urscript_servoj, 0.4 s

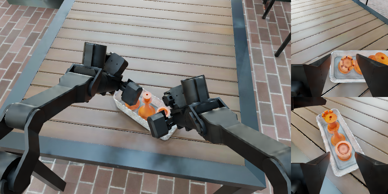R joints 22 110 67 -9 -12 -4, 425 -36 107, 47 43 -77, 54 -83 -12, 52. L joints -10 120 83 -9 19 17, 526 102 132, 60 -43 -68, -57 -82 2, 52. Camera 74 7 728, 55 4 -83, 7 -100 0
servoj([0.3907, 1.9151, 1.1669, -0.1560, -0.2181, -0.0725]) # right
rq_move(101) # right
servoj([-0.1728, 2.0906, 1.4433, -0.1501, 0.3255, 0.2920]) # left
rq_move(100) # left

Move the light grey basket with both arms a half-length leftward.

servoj([0.4148, 1.8912, 1.1977, -0.2931, -0.1309, 0.1574]) # right
rq_move(134) # right
servoj([-0.1611, 2.1220, 1.6248, -0.3792, 0.3133, 0.2992]) # left
rq_move(138) # left
